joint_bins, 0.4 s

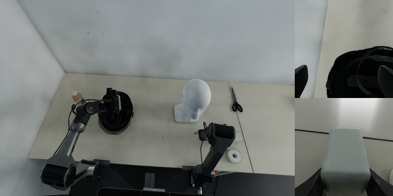R joints -8 114 -29 79 -61 -12, 238 -523 40, 12 -88 -45, -99 -15 2, 50. L joints -6 72 -60 -36 43 106, 331 169 273, 61 -47 -64, -76 -10 -64, 88. Camera -85 -1 1012, 52 2 -86, 6 -100 2

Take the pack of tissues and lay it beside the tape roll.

128 138 125 127 127 136 19 128 128 128 128 128 128 231
